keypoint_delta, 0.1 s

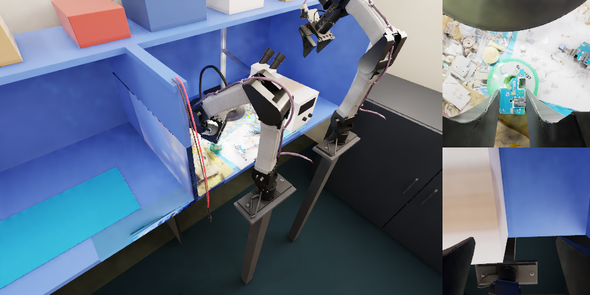R 394 406 1018, -30 86 40, 81 1 59, 87. L -22 648 723, 33 67 67, 86 9 -51, 27. Camera 713, 0 70 72, 100 0 0

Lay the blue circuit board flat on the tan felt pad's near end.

R500500500500500500500500500 L520499486463512509475519483
